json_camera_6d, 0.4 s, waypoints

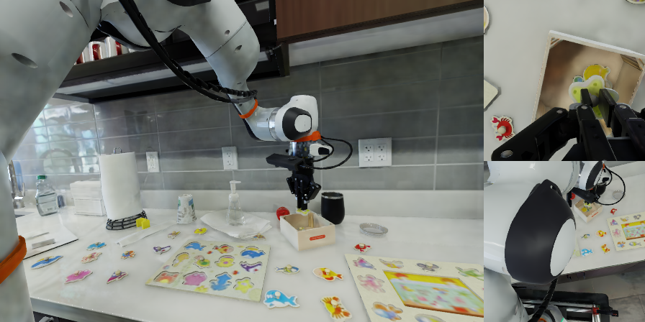R 200 147 650, 5 98 18, -45 -14 88, 12. Camera 352, -7 -99 -11
{"arm": {"position": [0.200, 0.147, 0.650], "rotation": [-0.891, 0.121, -0.437, -0.451, -0.136, 0.882], "gripper": 0.012}}

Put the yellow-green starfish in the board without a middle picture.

{"arm": {"position": [0.151, 0.148, 0.601], "rotation": [-0.570, 0.112, -0.814, -0.822, -0.062, 0.567], "gripper": 0.000}}
